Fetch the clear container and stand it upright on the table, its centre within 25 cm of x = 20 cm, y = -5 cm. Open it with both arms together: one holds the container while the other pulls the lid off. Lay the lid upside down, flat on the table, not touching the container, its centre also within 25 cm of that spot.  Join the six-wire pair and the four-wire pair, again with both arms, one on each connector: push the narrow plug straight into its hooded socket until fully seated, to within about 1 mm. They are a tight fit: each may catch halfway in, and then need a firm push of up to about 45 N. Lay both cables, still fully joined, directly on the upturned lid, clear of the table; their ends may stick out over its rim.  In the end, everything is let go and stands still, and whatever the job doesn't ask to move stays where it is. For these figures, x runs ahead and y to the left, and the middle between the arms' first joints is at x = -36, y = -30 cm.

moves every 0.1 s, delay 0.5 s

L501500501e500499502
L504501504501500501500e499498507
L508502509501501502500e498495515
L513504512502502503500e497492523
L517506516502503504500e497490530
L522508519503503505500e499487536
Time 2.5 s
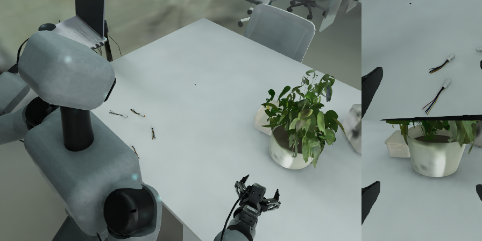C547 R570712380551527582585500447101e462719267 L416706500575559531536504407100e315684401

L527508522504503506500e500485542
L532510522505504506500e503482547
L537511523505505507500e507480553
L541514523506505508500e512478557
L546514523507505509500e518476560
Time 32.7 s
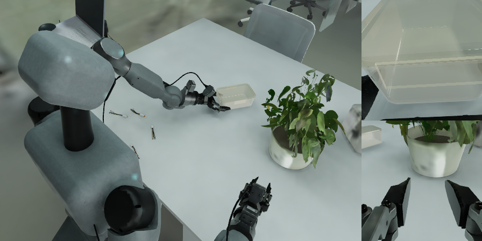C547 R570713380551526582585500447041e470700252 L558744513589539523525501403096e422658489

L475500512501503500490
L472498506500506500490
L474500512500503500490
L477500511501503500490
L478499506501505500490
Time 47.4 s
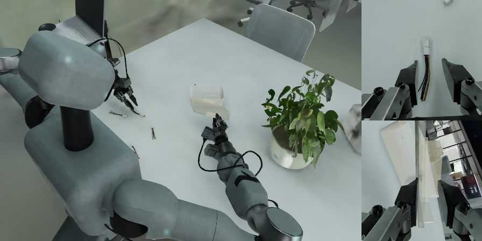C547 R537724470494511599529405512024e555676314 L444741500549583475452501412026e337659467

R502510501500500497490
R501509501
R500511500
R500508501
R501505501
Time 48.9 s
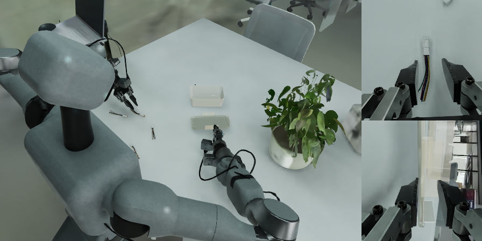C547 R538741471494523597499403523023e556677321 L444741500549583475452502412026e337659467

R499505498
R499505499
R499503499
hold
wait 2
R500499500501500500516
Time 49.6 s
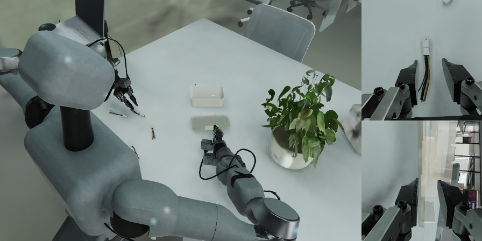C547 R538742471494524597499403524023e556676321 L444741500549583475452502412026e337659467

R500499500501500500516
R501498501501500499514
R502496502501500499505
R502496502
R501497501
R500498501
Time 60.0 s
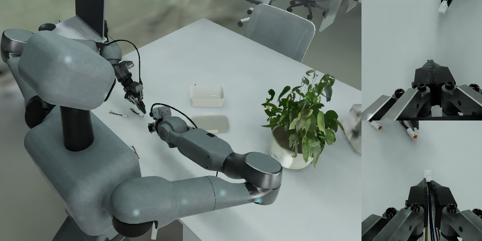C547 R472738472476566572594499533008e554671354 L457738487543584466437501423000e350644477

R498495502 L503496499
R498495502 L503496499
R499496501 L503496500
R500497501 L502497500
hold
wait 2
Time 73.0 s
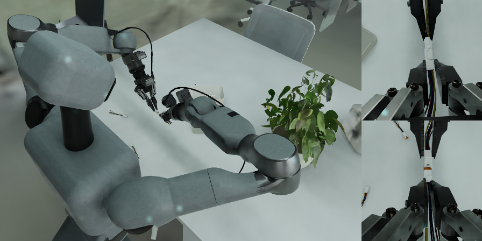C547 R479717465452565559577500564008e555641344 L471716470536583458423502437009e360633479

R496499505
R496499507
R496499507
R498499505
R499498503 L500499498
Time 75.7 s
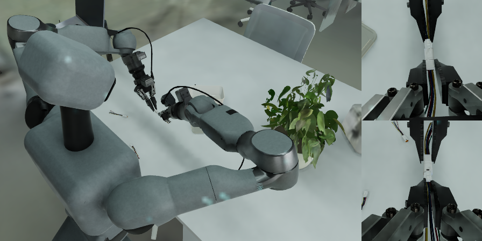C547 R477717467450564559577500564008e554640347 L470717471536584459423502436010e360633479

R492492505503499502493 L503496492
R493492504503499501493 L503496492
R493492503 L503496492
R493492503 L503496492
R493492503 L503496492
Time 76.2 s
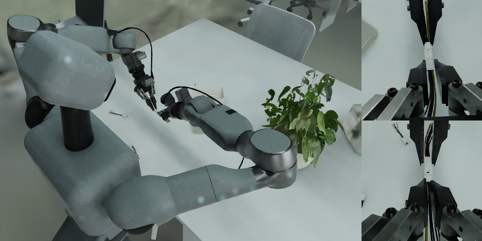C547 R477718469449562560576500565008e554641348 L470717472536584460424502436009e360633479

R493492503 L503496492
R493492503 L503496492
R493492503 L503496492
R493492503 L503496492
R493492503 L503496492
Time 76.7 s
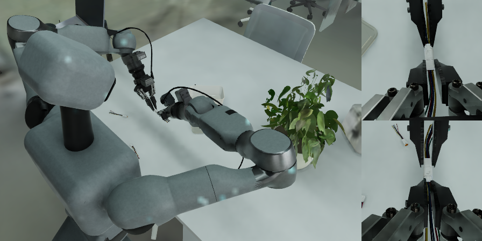C547 R476718469449562560576500565008e554641348 L470717472536584460424502435009e360633479

R493492503 L503496492
R493492503 L503496492
R498494497500500500493 L503496492
R503497490498501498493 L503496492
R502497492 L502497493499501499517
R500499497 L501499497500500499517
L500500499501500500514
L500501503501499500505
L500501503
L499501502
L499501502
hold
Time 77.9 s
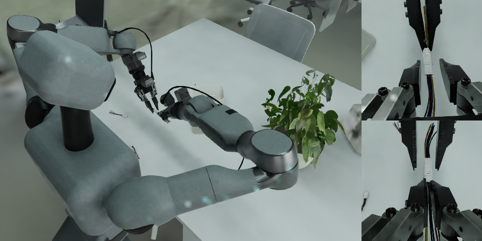C547 R477717467451563559577500564008e554640347 L471716469537583458423502437023e360633479

hold
L494490507
L488479513
R515505503500504500493 L484486517500496500500
R529509506500508500493 L480499517500493500500
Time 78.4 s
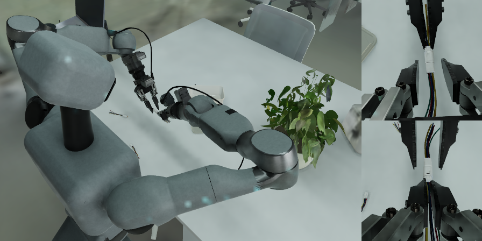C547 R477717467451563559577499564008e554640346 L471716469537583458423502436025e359633479

R535513508499509500493 L478507513500492500500
R534512508499509500493 L476510512500492499500
R536512509499510500493 L474514512499491499500
R535512508499509500493 L474516512499490500500
R535512508500509500493 L475515511500490500500
R536512508500509500493 L475514511500490499500
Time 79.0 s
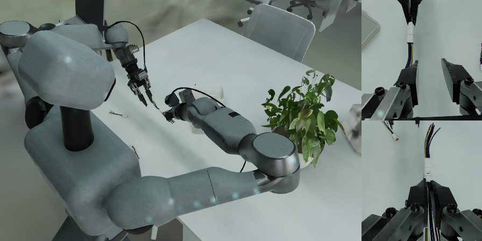C547 R484719469455563563581499559008e555641344 L463713476539584461427502431025e351639475

R535513507499509500493 L476513511499490498500
R535512508499510500493 L476512513499490498500
R536513508500510500493 L475514514500490499500
R535513507500509500493 L474515513500490499500
R536513507499509500493 L475515512499490499500e485509475
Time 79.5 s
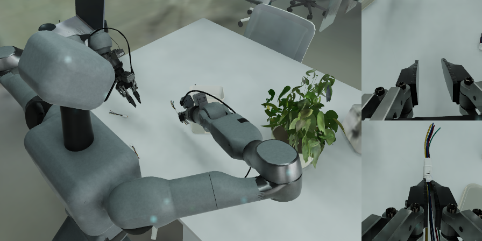C547 R501724472465564569589499546008e556644341 L449721483544584469440502420025e337660467

R536512508499509500493 L476515512499489500500e485499477
R536512508500509500493 L474517512500489501500
R534513507500509500493 L474521511500494501500
R534513507499509500493 L475523511e492490491
R534512507499509500493 L474525513e492482495
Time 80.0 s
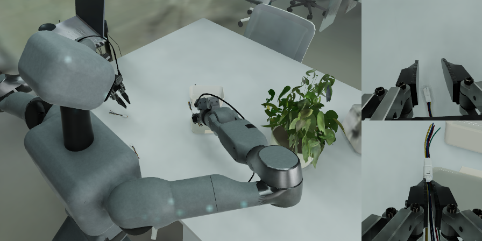C547 R518729476477564573595499531008e557647340 L437729490550583477455502411025e330681454

R523508505499506500493 L480518509
R521510505500506500493 L491508503
R523513506500507500493
R523514505499507500493 Le497486502
R513507503500504500493 Le497483502
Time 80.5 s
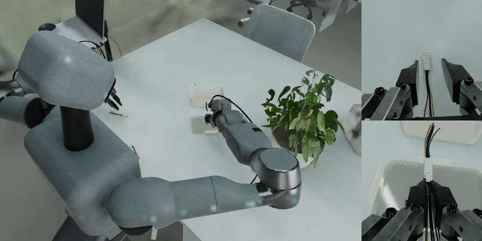C547 R535735480489565575599499516008e557651340 L425738496553583483465503407025e325681445

R506509502 L498501499
R504512501
R504514501
R502512500 Le498487502
R501511500 Le498485502
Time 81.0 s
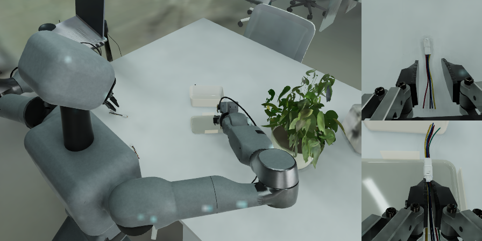C547 R545740482497565576600499505008e557654342 L422741498552583483465502406025e323677445

R500509499
R500508499
R500507500
R499507500
R499507499 Le499489502
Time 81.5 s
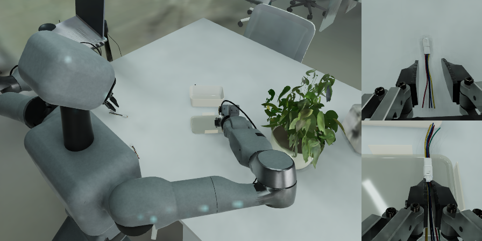C547 R547744482498565576600499504008e557656343 L422741498552583483465502406025e323674446

R500506499 Le499489502
R500504500
R499502500
hold
hold
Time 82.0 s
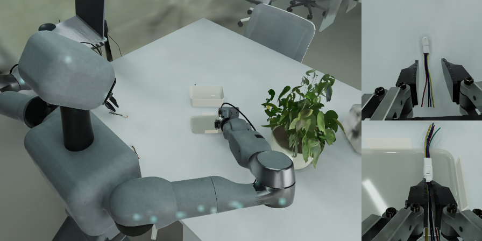C547 R547747482498565576600499504008e557658344 L422741498552583482465502406025e323672446

hold
hold
hold
hold
hold
R501501496
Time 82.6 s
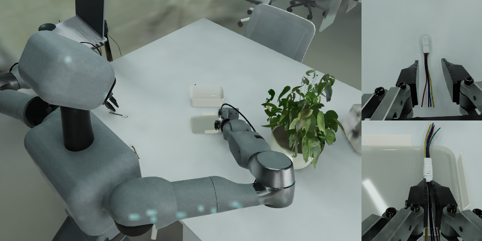C547 R547749482498565576600499504008e557658344 L422741498552584482465502406025e322670446

R501501492
R500501493500500500515
R499501497499500500515
R500501499499500500512
hold
hold
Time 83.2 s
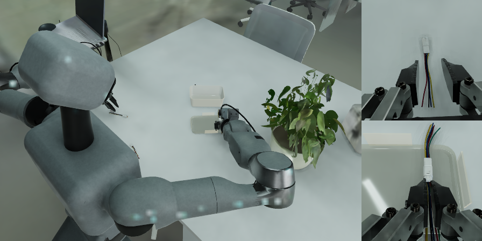C547 R547749481498565576600499504008e557658344 L422741498552584482465502406025e322669446

hold
hold
R500490496
R500479493
R494470491501498500500
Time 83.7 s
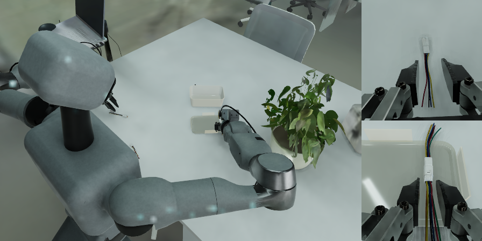C547 R547749480497565576600499504021e557657342 L422741498552584482465502406025e322669446

R486469491501497499500
R475475490501495500500
R467481490501494500500
R465485489501493500500
R475488493501495500500
R475493492501495500500
R469495489501493500500
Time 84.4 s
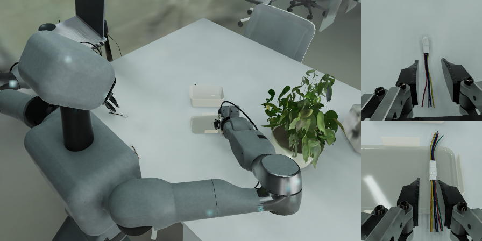C547 R544740476496566575600499507021e558653337 L422741498552584482465502406025e322669446

R468496489501493500500
R468497489500493500500
R466497488500493500500
R464498487501493500500
R478499491501496500500
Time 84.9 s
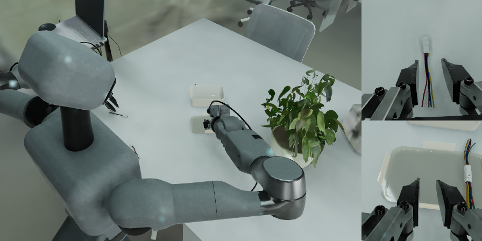C547 R530735471488565575599499516021e558650333 L422741498552584482465502406025e322669446

R478499491500496500500
R472498490500494499500
R464498487501493500500
R478498492501496500500
R478499491500496500500
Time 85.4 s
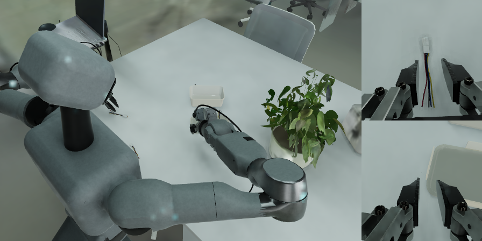C547 R514734465479565573596499528021e558649332 L422741498552584482465502406025e322669446

R472499490500494499500
R463499487501492500500
R477499492501495500500
R478499492500496500500
R471499490500495500500
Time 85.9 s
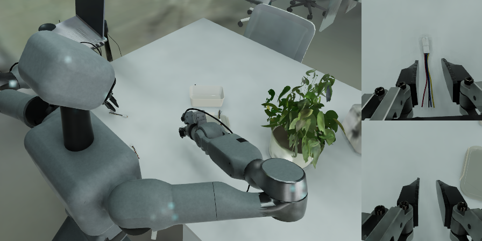C547 R502734461474565571594500535021e557649332 L422741498552584482465502406025e322669446

R463498486501493500500
R463498486501493500505
R463499486500492500505
R464500487500492500500
R465503487501493500500
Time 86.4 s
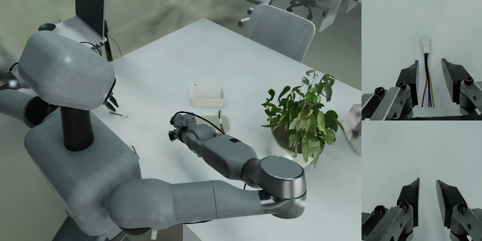C547 R489734456467565568590499544021e557649334 L422741498552584482465502406025e322669446

R465506487501493500500
R467507487500493500500
R480504493500496500500
R486506495501497501500
R487509496501497500500
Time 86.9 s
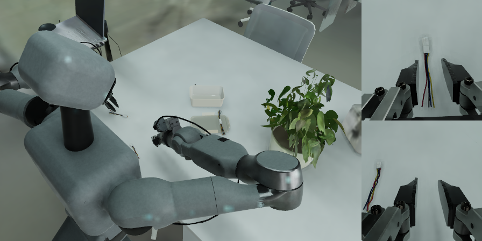C547 R471734449459565564584499555025e557649339 L422741498552584482465502406025e322669446

R486510494500497500500
R488507497
R491506497500498500500
R492504497
R494503498501498500500
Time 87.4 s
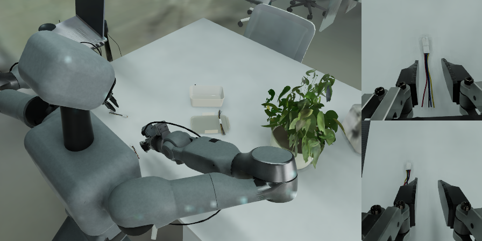C547 R459738445454565560579499562025e556651345 L422741498552584482465502406025e322669446

R494503499
R494504499500499501500
R494503499500498501500
R496502500
hold
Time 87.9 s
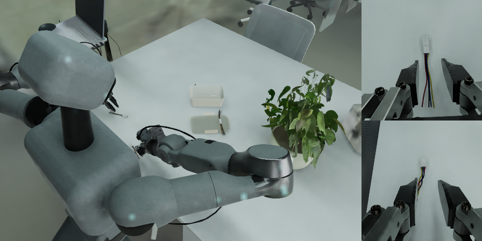C547 R454742443452565558576499565025e556654349 L422741498552584482465502406025e322669446

hold
hold
hold
hold
hold
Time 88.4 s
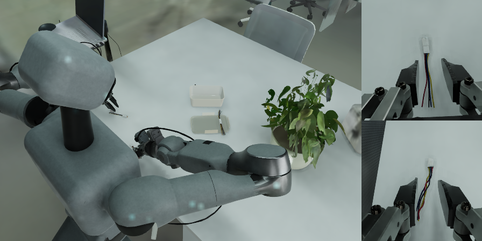C547 R452743442450565557575500566025e555655351 L422741498552584482465502406025e323669447

R495504508500501500500 L507506498
R491508514500502500500 L514512497500501500500
R491507514 L513513494
R494506511 L509511495
R495506510 L507510496
R495506508500501500500 L506510496
R496504507 L504508496499501500500
R497503505 L502507497
R499503504 L501506499
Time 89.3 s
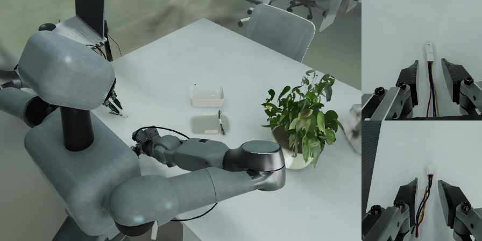C547 R449746447451565558575499566025e554658356 L426745498552584483465502406025e324668449

R499504503 L500506499
R499504502 L501506499
R499505502 L501506499
R499504502 L500505499
R500502501 L499504499
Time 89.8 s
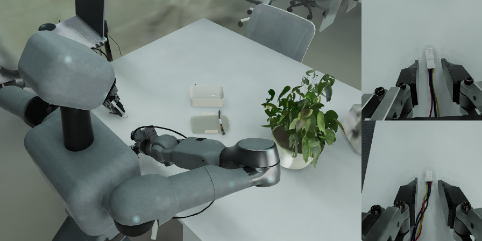C547 R447749450451565558576499565025e552661360 L429748496552583482464502407025e325667452

L499502500
L499502500
L499502500
L499502499
L499502499
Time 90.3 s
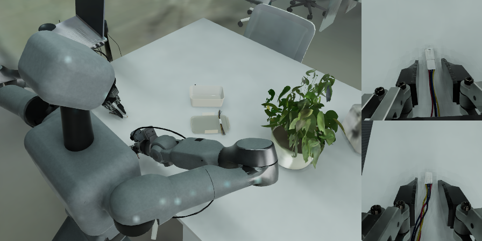C547 R446750451451565558576499565025e552662362 L429750496552583482464502407025e326666453

L499502499
L499502499
L499502499
L499502499
L499502499
L499502499
L499502499
R501501500500501500474 L499502499500500500474
R501501500500501500474 L499502499500500500474
R501501499500500500484 L498501500500500501484
R500500499500500500493 L499501500500500501491
R500500500500500500493 L499501500500500500491
R500500500500500500493 L499501500500500500491
R499500500
R499500500
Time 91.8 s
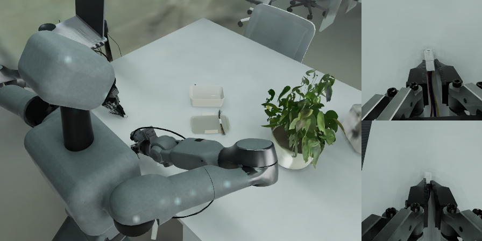C547 R446751451451565559576499565008e552662362 L430750496552583481464502407010e326666453

R500500500
R500500499
R500492500 L499493500
R501484500 L500485500
R508476505 L514477493501505499491
R514472510501501501493 L529472487501510498491
R519474514 L535473483501512498491
R519476513 L534476484501511499491
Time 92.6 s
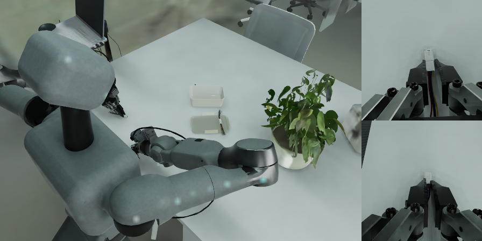C547 R447751451452565558576499564008e552662361 L429750496552583481464502407010e326666453

R518480512502501500493 L530480485501510499491
R518480513 L530479485501510498491
R517479512501501500493 L531479483500510498491
R518479513 L529480484501510499491
R517479512502501500493 L529480484501510499491
